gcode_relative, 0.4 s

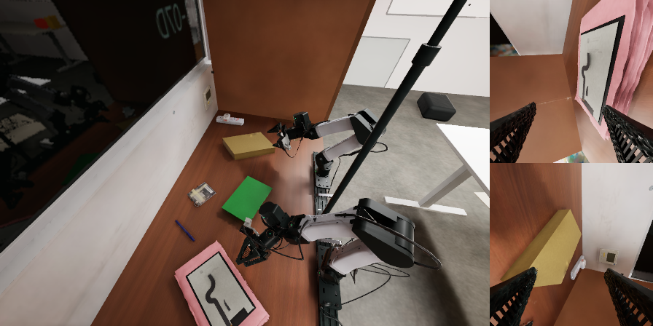R 288 -357 148, 90 -1 -43, 43 -8 90, 89. L 304 296 139, 62 71 -32, -23 -23 -95, 88. Camera 257 492 835, 15 -67 -73, -98 -21 0

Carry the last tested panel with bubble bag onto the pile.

T1 G91 G1 X0.0 Y0.0 Z0.0 A0.0 B0.0 C0.0 S89.4
T2 G91 G1 X-0.2 Y0.7 Z-0.6 A0.3 B0.0 C0.0 S89.1
